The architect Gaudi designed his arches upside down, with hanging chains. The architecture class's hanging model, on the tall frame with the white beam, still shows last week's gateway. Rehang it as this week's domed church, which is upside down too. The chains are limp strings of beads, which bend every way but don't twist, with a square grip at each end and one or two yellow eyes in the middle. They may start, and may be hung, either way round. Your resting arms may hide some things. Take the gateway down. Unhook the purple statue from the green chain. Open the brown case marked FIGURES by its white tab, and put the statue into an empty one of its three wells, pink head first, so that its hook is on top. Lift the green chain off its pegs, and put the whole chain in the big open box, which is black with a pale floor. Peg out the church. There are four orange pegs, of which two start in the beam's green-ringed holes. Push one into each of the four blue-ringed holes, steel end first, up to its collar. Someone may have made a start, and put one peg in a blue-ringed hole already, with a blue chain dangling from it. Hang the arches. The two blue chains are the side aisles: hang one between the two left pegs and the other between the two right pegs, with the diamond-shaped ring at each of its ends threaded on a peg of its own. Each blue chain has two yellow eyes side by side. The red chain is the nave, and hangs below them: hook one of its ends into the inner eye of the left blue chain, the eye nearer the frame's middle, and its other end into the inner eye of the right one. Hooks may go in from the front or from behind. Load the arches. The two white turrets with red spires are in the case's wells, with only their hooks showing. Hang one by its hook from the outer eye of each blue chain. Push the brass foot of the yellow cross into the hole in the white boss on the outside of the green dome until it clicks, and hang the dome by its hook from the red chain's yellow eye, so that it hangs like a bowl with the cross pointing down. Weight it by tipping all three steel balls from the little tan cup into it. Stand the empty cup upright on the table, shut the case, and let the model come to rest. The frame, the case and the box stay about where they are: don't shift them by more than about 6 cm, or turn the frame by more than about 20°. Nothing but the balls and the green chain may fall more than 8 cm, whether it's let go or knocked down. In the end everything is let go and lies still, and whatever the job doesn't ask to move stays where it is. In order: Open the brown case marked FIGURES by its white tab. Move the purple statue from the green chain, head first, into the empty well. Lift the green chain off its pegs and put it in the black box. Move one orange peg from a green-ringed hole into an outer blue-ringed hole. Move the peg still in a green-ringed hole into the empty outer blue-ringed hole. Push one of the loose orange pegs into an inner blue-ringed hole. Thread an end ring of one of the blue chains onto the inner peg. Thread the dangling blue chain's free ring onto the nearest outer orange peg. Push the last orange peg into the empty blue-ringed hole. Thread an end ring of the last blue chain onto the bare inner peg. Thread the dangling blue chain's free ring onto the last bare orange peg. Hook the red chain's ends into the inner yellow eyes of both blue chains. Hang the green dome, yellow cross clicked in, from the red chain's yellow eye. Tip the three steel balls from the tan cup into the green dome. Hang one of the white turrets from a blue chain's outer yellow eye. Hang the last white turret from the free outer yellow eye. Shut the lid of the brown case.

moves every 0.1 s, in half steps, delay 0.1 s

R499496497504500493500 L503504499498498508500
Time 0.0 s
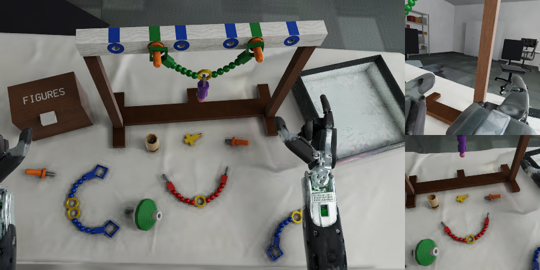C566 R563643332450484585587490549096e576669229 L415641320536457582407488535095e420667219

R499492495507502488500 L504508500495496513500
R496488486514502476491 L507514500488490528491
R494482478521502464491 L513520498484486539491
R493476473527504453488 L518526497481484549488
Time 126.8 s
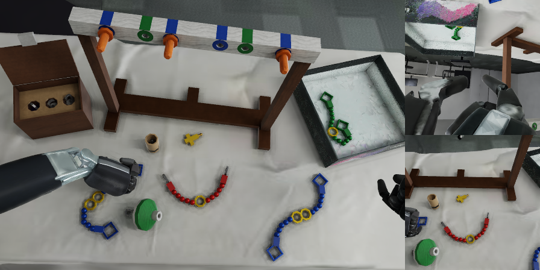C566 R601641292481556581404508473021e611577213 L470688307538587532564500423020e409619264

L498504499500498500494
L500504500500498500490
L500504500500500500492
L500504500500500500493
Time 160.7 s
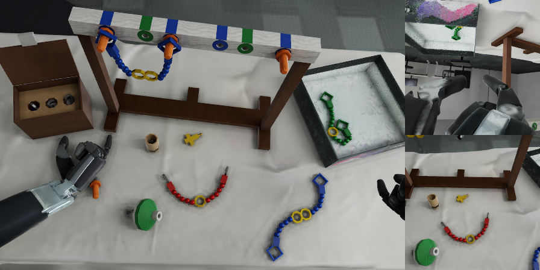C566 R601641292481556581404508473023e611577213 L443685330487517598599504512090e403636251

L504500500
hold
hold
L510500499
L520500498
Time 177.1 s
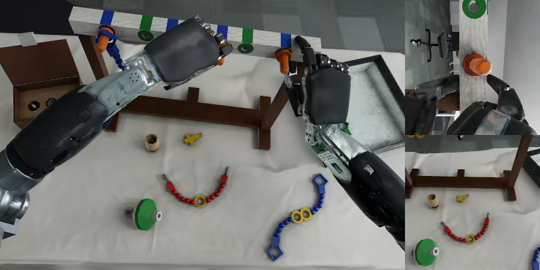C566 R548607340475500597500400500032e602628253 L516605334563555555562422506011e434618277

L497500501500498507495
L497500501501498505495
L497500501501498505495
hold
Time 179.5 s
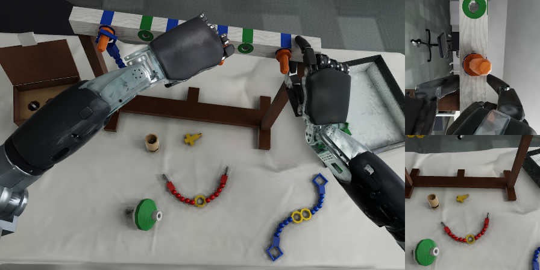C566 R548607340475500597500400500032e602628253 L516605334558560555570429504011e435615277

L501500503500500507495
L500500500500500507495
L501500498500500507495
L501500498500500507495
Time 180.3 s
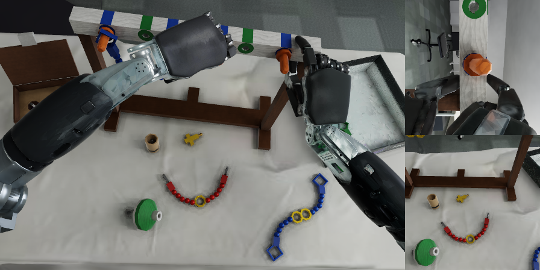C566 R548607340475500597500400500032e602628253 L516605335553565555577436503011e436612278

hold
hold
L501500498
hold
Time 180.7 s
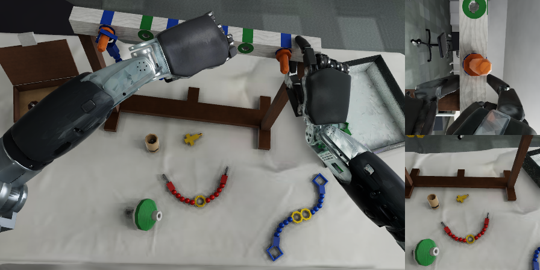C566 R548607340475500597500400500032e602628253 L516605335551566555578438502011e436611278

hold
hold
hold
hold
hold
L500500500
hold
L499500497
L498500496
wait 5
L499500497499500497494
L499500502499500495494
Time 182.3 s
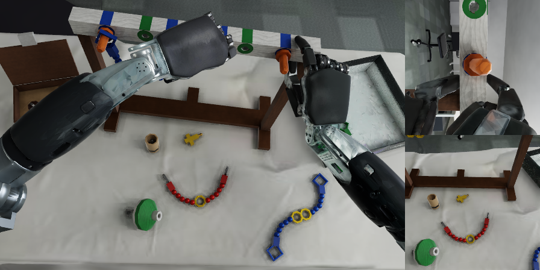C566 R548607340475500597500400500032e602628253 L516605334551566555578437503011e436612278

L500502504500500493494
L500502507500498493494
L501502505500498493494
L501500503500498493494
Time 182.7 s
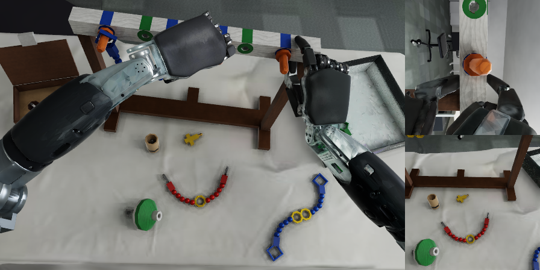C566 R548607340475500597500400500032e602628253 L516605335554564555575434503011e436613278

L500500500498498492494
L499500497498498492494
L499500497500498493494
L501500498500498493494
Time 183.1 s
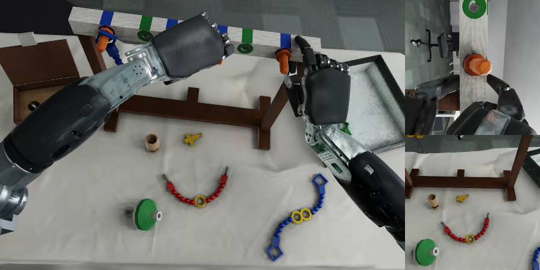C566 R548607340475500597500400500032e602628253 L516605335556561555572430505011e435614277

L501500503500498493494
L501502505500500493494
L500502504500500493494
L499500502498498492494
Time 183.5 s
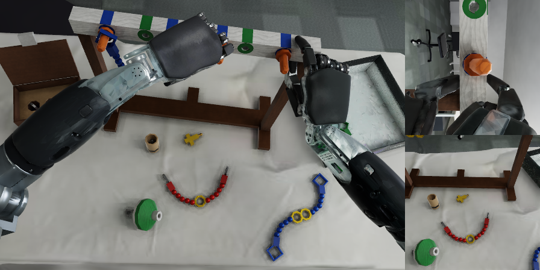C566 R548607340475500597500400500032e602628253 L516605335559559555568427505011e435615277

L500500500498496492494
L499500497500496493494
L499500497500498493494
L500500500500500493494
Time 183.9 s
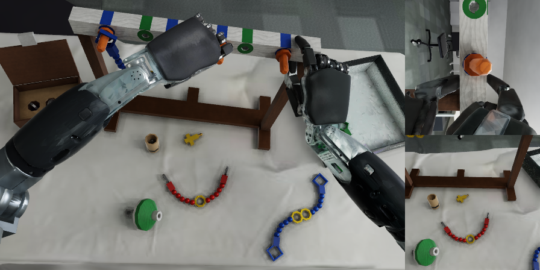C566 R548607340475500597500400500032e602628253 L516605335561556556564424507011e435617277

L501500503498500492494
L501500503498498492494
L499500502500498493494
L498500499500498493494
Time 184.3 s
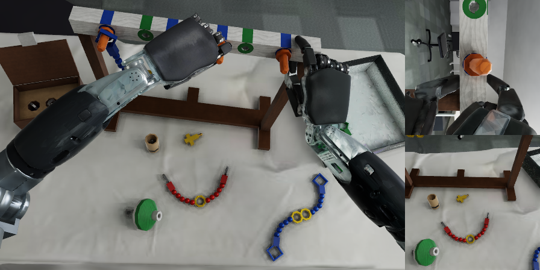C566 R548607340475500597500400500032e602628253 L516605335563554556561421507011e434618277

hold
L501500498
hold
L501500503
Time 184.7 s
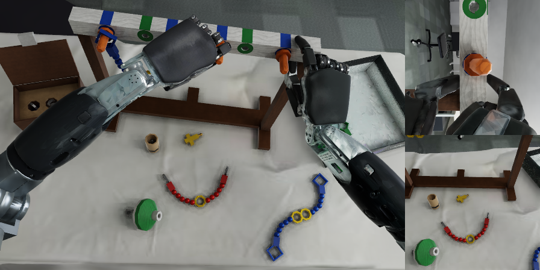C566 R548607340475500597500400500032e602628253 L516605335564552556559420508011e434619277

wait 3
L500500500
hold
hold
L499500497
L499500497
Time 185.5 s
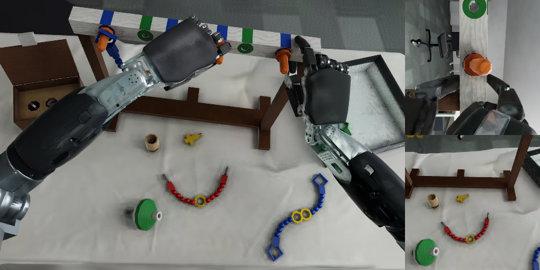C566 R548607340475500597500400500032e602628253 L516605335564552556559419508011e434619277

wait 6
L500500500499500497494
L501500503
L500502504500500496494
L500502504
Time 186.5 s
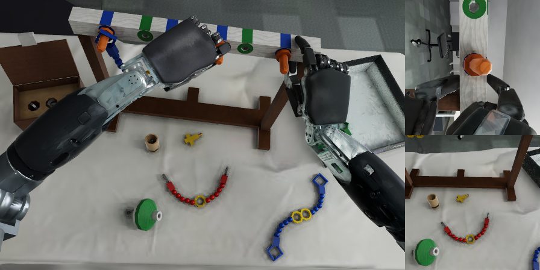C566 R548607340475500597500400500032e602628253 L515605335565551556558419508011e434619276

L500500500500500500494
hold
hold
hold
R500500500500500500514 L500500500500500500514
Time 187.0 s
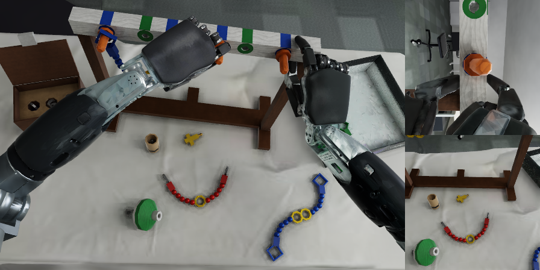C566 R548607340475500597500400500032e602628253 L515606335565551556557418507011e434620276

R500500500500500500506 L500500500500500500509
R500500500500500500519 L501500498500500500518
R500500500500500500518 L499500497500500500515
R502500489500500500509 L499498486500500500508
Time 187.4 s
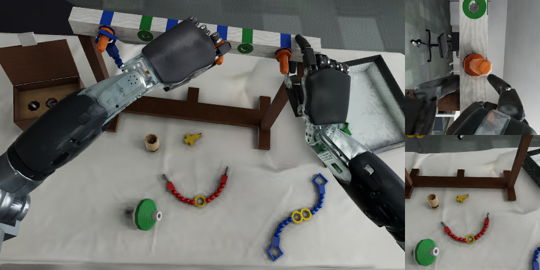C566 R548607340475500597500400500040e603628252 L515606335565551556557418507018e434620276

R506500478 L499496474
R517504454 L492496449502502501500
R524506435 L484498428502504504500
R531532442489494480500 L455528426505510524500
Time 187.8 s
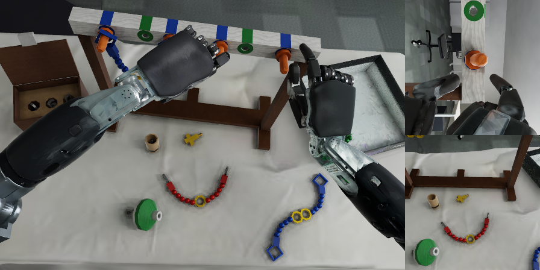C566 R549607333474499597500400500043e606626247 L514604327565551557558419507021e429621274

R538554455480486458500 L430556434511516541500
R546570464477482448496 L418568438512516546500
R548578470477482445500e527442446 L418570438512516546500
R549580471475482444500e518448457 L418570438511516548500
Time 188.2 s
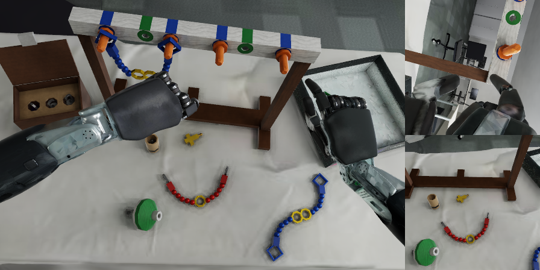C566 R556619323466521591470405511043e615615235 L499615314554564555579438494021e413619266

R549580471475480444500 L418568438510518547500
R548578472475480444494 L420566438511518545500
R548578472477482445494 L419566440512516544500
R548574472477482445494 L430560446509514540500
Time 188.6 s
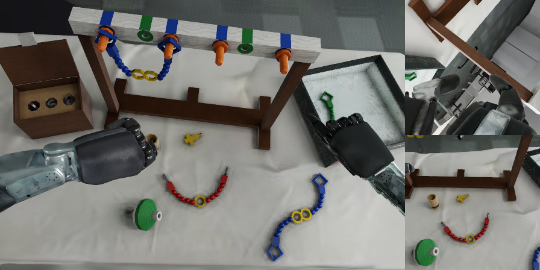C566 R565636317467552579432429519041e617606229 L482629301537574556593470479021e398613254

R548574472477480445500 L439552453508512535500
R545572475477480448495 L455540462506510526500
R543572474477482448500 L465532468502508520500e484490468
R535560479480484454500 L476522477501506514500
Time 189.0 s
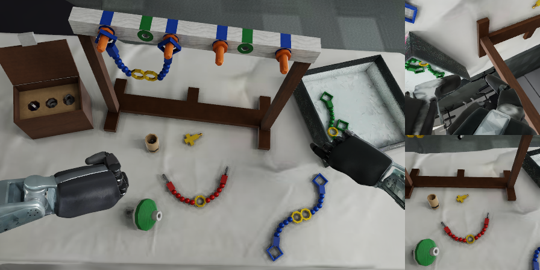C566 R575652310483576563407466516033e617604228 L470639293523578558595494470021e391608244

R529552482483486462500 L484516484499504509500
R523540488488488472500 L493508492
R518530489491492479500 L499504495
R513522494493494484500 L502502497
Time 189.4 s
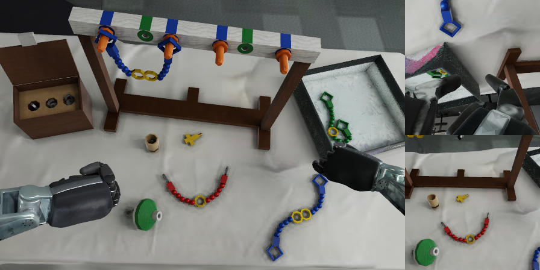C566 R581663307498585553401493508032e617605230 L467641290520579558595500468021e390607241

R510516494495496488500 L502502497
R505508499499498495500 L502502497
L502502497
L502502497
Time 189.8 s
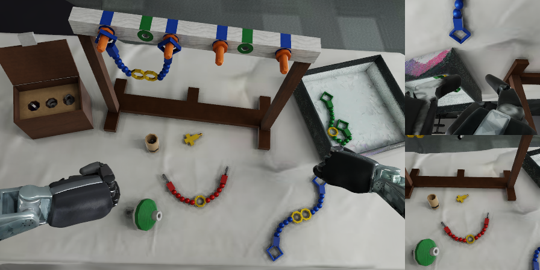C566 R582665306503587550400500506032e617605230 L467641290520579559595500468021e390607241

L502502497
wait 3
R505508491
R509514484
R520534465
R528548452
